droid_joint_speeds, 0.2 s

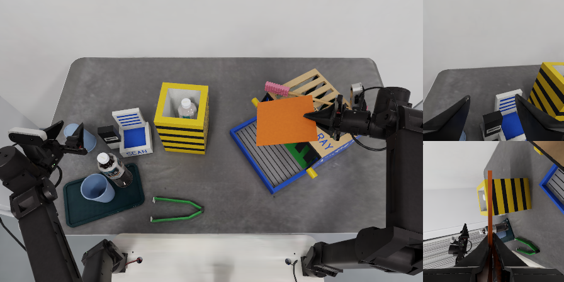R joints -15 89 92 -70 -67 22, 349 -237 321, 39 84 -38, -17 -34 -93, 4. L joints 37 56 47 -10 45 11, 325 389 293, 95 -15 -27, -14 -99 5, 57. Camera 2 8 893, 43 1 -90, 2 -100 0

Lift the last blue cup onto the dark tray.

[0.00, 0.00, 0.00, 0.00, 0.00, 0.00, 1.00, 0.29, 0.28, -0.02, 0.01, 0.11, 0.25, 0.30]
